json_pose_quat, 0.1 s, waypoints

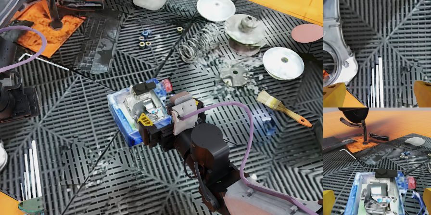R 423 -69 186, 88 44 -16, 44 -90 -2, 93. L 419 269 192, 38 11 -92, 26 -97 -1, 73. Camera 5 -12 854, 54 -7 -84, -4 -100 5
{"right": {"position": [0.423, -0.069, 0.186], "rotation": [0.154, -0.744, -0.168, -0.628], "gripper": 0.093}, "left": {"position": [0.419, 0.269, 0.192], "rotation": [0.029, -0.971, -0.126, -0.200], "gripper": 0.073}}

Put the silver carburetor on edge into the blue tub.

{"right": {"position": [0.392, -0.083, 0.163], "rotation": [0.118, -0.840, -0.197, -0.492], "gripper": 0.094}, "left": {"position": [0.419, 0.268, 0.192], "rotation": [0.025, -0.972, -0.127, -0.199]}}
